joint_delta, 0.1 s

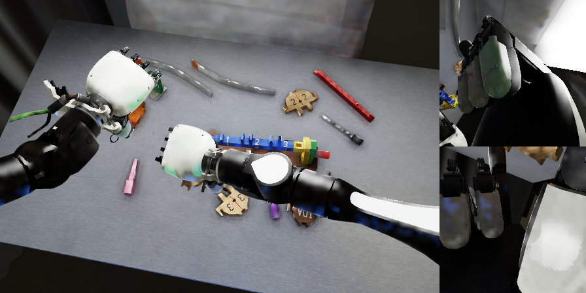R joints -21 -91 63 -98 1 4, 384 101 77, -20 21 -96, -41 -91 -12, 69, tips 37 121 70, 40 29 81, 24 77 -1, 40 74 -13, 55 71 -26. L joints 35 -37 47 -34 -30 105, 478 226 160, 26 -20 -94, 88 -36 32, 74, tips 16 -122 85, 19 -24 93, 15 -74 13, 32 -73 3, 49 -72 -7. Camera 152 16 750, 40 6 -92, 14 -99 0

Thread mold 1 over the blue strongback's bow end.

R500500500501500500456t500500500i500500500r500500500 L500501498498497503497t500499500i500501500r500500500
